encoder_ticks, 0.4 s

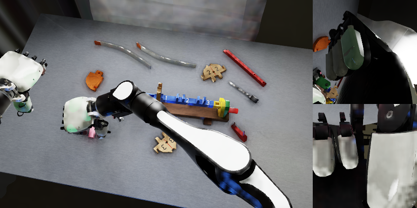R joints -20 -136 123 -108 46 17, 345 248 12, -51 0 -86, 0 -100 0, 30, tips 39 102 69, 42 49 77, 24 77 -1, 40 74 -13, 55 71 -26. L joints 85 -31 56 146 55 -111, 429 414 118, 18 -4 -98, 98 -11 18, 89, tips 13 -131 84, 17 -18 93, 15 -74 13, 32 -73 3, 49 -72 -7. Camera 152 16 750, 40 6 -92, 14 -99 0
1817,505,3451,820,2567,2242,30,39,102,69,42,49,77,24,77,-1,40,74,-13,55,71,-26,3014,1700,2681,3706,2673,782,89,13,-131,84,17,-18,93,15,-74,13,32,-73,3,49,-72,-7

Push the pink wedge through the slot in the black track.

1815,507,3448,819,2563,2239,0,39,93,67,42,56,74,24,77,-1,40,74,-13,55,71,-26,3014,1700,2681,3706,2673,782,94,13,-131,84,17,-19,93,15,-74,13,32,-73,3,49,-72,-7
